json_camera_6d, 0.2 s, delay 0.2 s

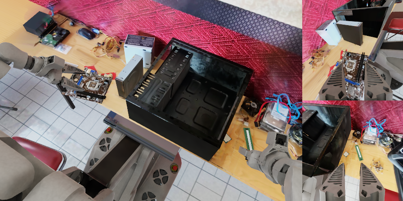R 375 196 826, 10 5 99, 96 26 -11, 63. L -337 -95 1062, 62 23 75, 9 93 -35, 83. Camera 957, 0 -51 -86
{"right": {"position": [0.375, 0.196, 0.826], "rotation": [0.266, -0.964, 0.022, 0.959, 0.262, -0.108], "gripper": 0.063}, "left": {"position": [-0.337, -0.095, 1.062], "rotation": [0.782, -0.284, -0.555, 0.087, 0.931, -0.354], "gripper": 0.083}}

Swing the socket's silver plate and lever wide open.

{"right": {"position": [0.401, 0.175, 0.856], "rotation": [0.202, -0.972, 0.119, 0.977, 0.191, -0.099], "gripper": 0.063}, "left": {"position": [-0.340, -0.105, 1.078], "rotation": [0.805, -0.212, -0.554, -0.029, 0.919, -0.393], "gripper": 0.079}}
